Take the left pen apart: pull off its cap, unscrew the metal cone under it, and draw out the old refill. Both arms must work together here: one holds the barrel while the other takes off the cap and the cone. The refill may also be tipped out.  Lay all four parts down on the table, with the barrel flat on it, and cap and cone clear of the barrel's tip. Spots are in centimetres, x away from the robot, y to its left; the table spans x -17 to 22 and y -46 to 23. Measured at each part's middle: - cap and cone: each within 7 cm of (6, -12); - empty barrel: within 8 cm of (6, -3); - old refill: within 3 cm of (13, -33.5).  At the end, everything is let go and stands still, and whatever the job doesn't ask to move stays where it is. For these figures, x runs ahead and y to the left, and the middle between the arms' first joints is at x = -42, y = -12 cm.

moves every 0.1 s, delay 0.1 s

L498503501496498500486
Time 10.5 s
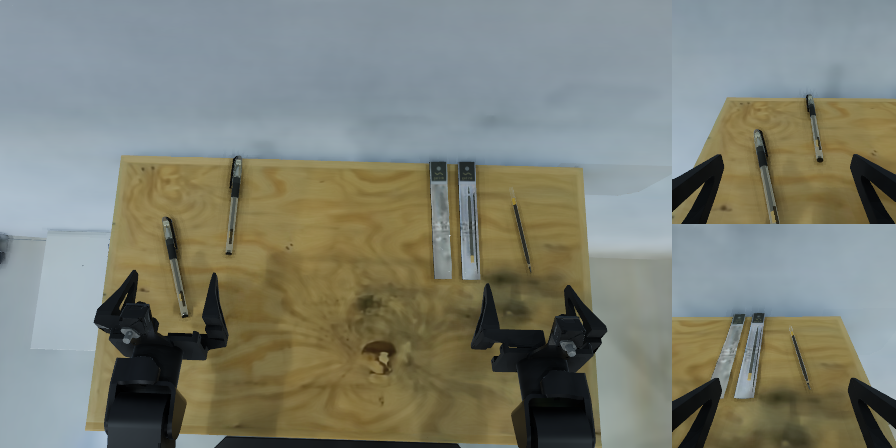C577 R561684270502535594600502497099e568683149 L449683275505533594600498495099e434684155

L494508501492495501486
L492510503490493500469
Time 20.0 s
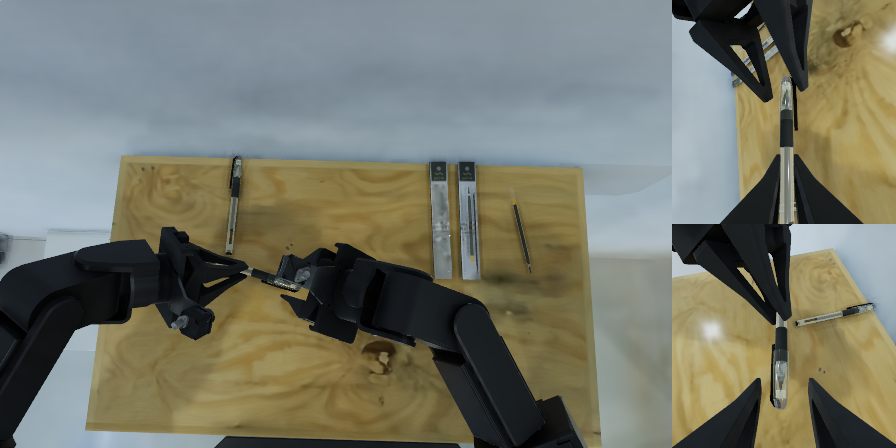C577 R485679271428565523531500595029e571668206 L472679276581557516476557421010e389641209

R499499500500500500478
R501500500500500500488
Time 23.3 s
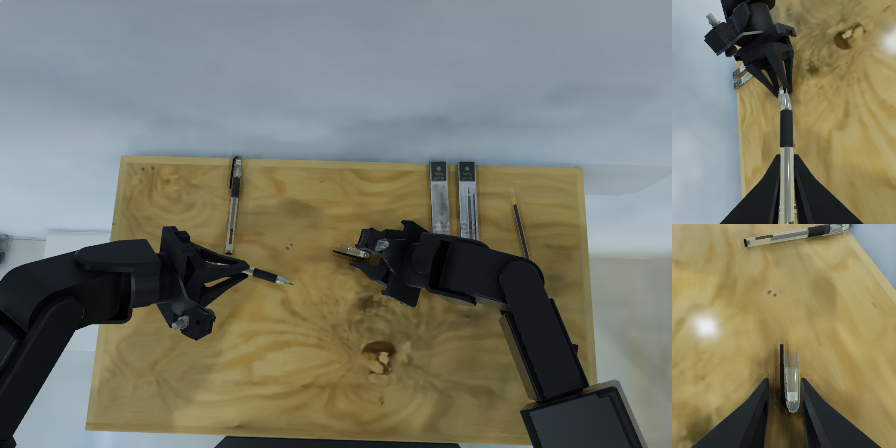C577 R507703283427565523530501595024e581662210 L473679276581556516476557422010e389641209

R499477500496506507500
R498474500493509513500
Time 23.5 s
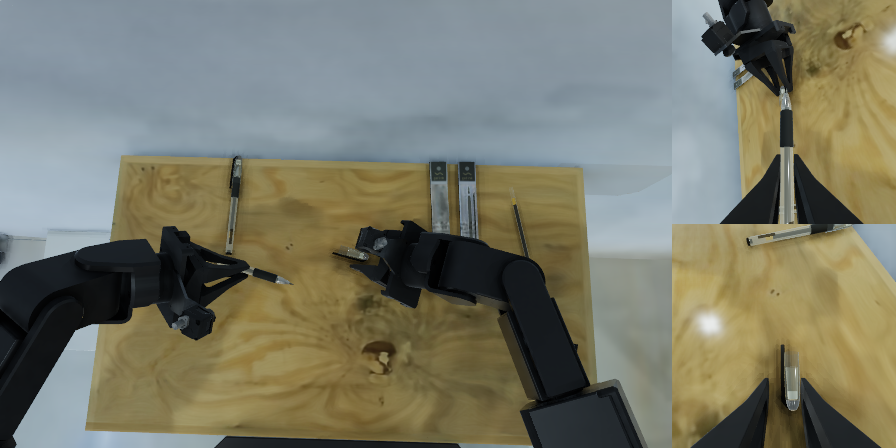C577 R507701283427565521531504595024e581662209 L473679276581556516476557422010e389641209

R498478498491510514500
R497488492489510513500
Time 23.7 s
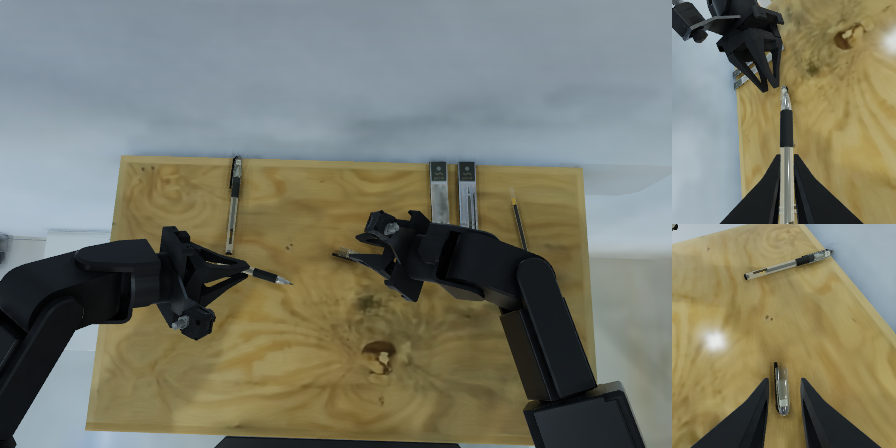C577 R506694285423559524537511592024e580663208 L473679276581556516476557422010e389641209

R495487490489509513500
R495484491489509514500
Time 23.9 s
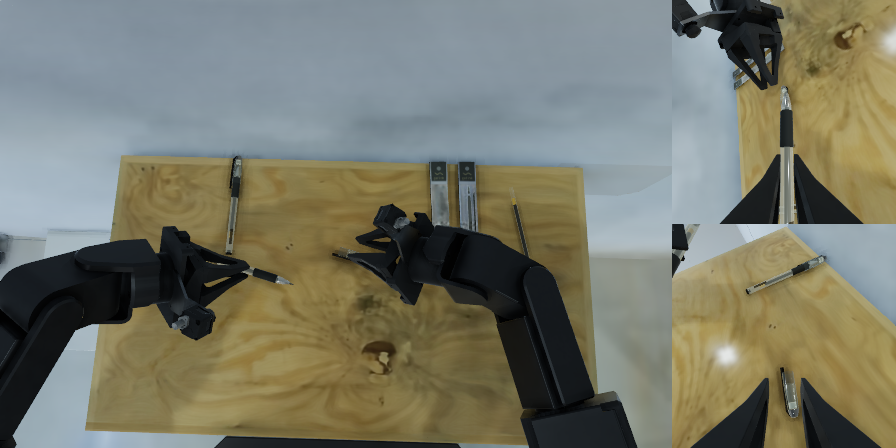C577 R506692284420555524542522588024e579666205 L473679276581556516476557422010e389641209

R494483490489508514500
R493485487489508514500
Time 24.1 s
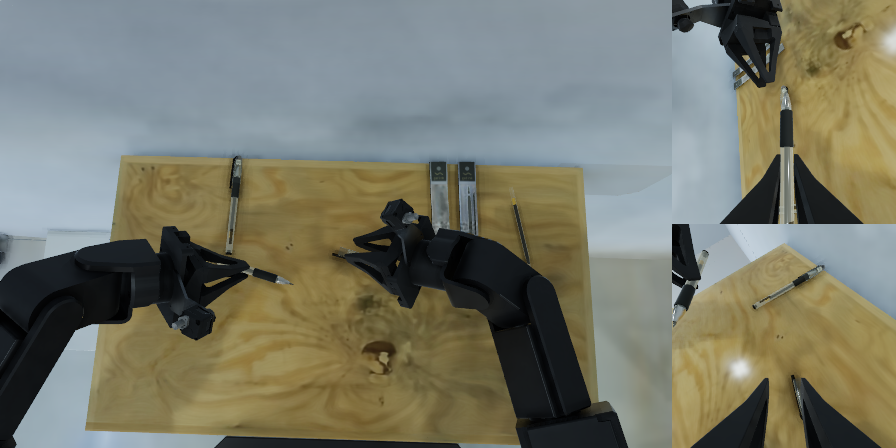C577 R505689283417549525545533583024e578668202 L473679276581556516476557422010e389641209

R491488485489507514500
R490489484488507514500
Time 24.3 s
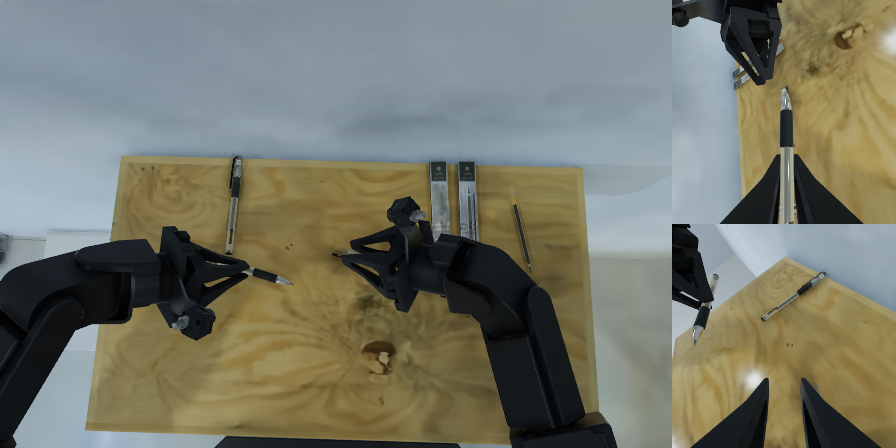C577 R503686281414543527546544577024e576671199 L473679276581556516476557422010e389641209

R491490485488506514500
R491490484488506514500
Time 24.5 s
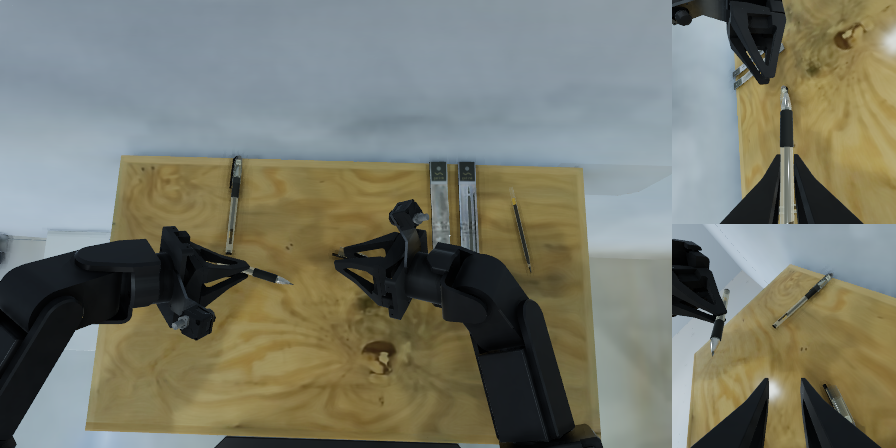C577 R501684279411537527544555571024e573673195 L473679276581556516476557422010e389641209

R492492485488506514505
R491491483488505515505
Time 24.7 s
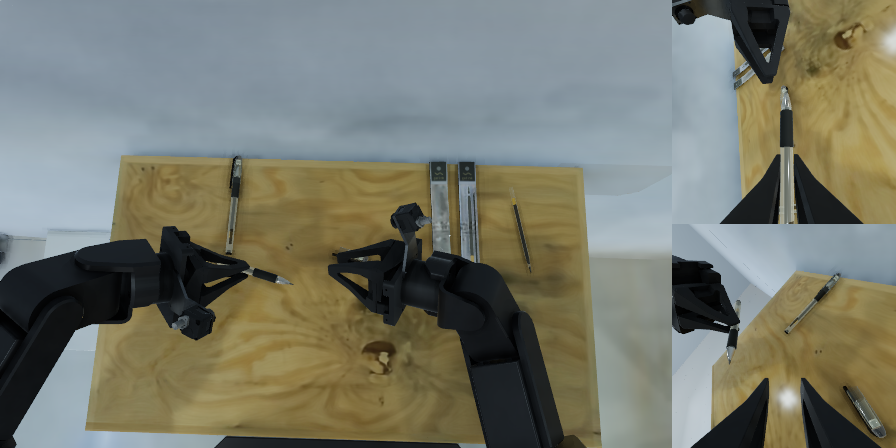C577 R499683277409531528542565564025e570676192 L473679276581556516476557422010e389641209

R491492484487504514500
R491492485487504514500
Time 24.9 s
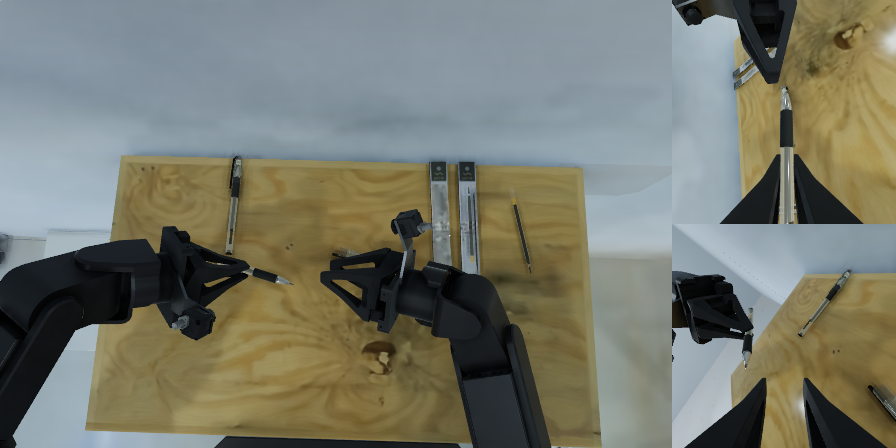C577 R496681275407524528536574556028e567678188 L473679276581556516476557422010e389641209

R490492487487504514500
R489493488487503514500
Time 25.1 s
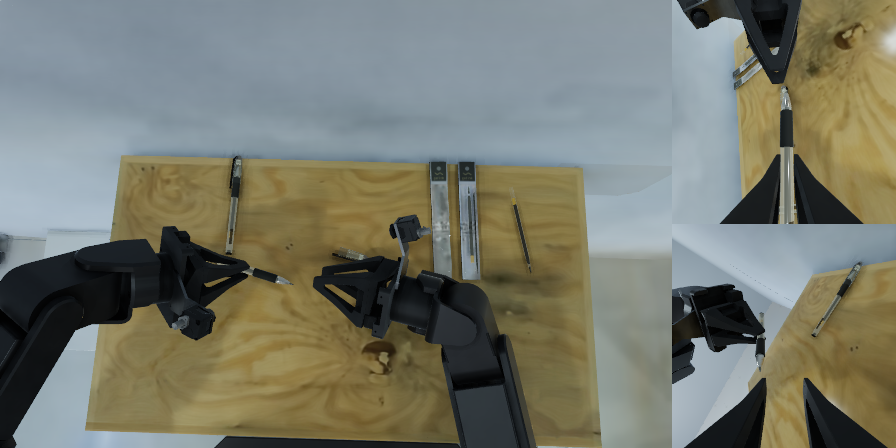C577 R494680273406518529530582548028e563680185 L473679276581556516476557422010e389641209

R488495491488502513500
R489497495489502511500
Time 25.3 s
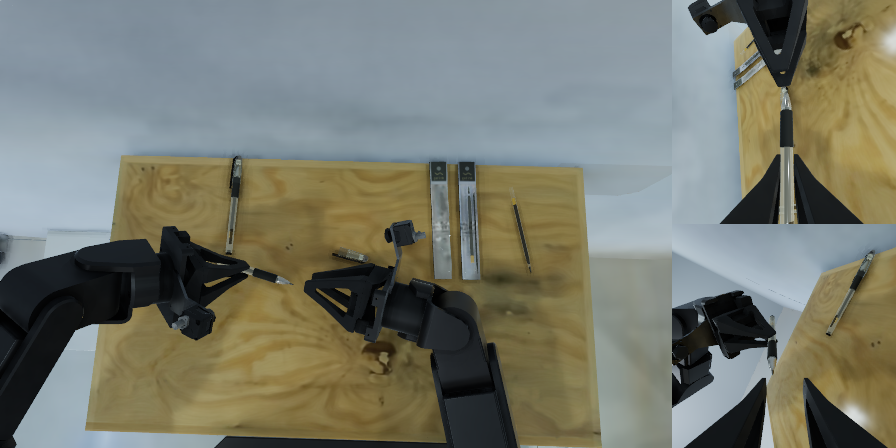C577 R491679271405511528522589540028e560681183 L473679276581556516476557422010e389641209

R492499496491502509500e498501496
R494502497494502506500e505500499
